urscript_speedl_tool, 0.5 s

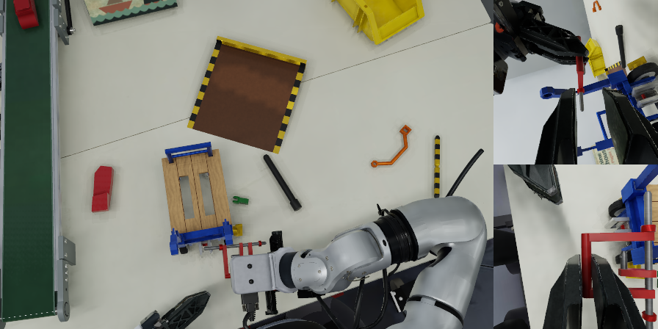R -10 842 122, -69 72 4, -10 -16 98, 7. L -68 839 87, 74 5 67, -23 95 19, 20. Camera 947, 0 94 34, 100 0 0

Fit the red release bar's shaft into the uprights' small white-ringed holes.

speedl(in_tool([0.011, 0.001, 0.013, -0.05, 0.03, -0.05]), a=5) # right
rq_move(255) # right
speedl(in_tool([0.014, 0.004, 0.011, 0.00, -0.01, 0.02]), a=5) # left
rq_move(197) # left
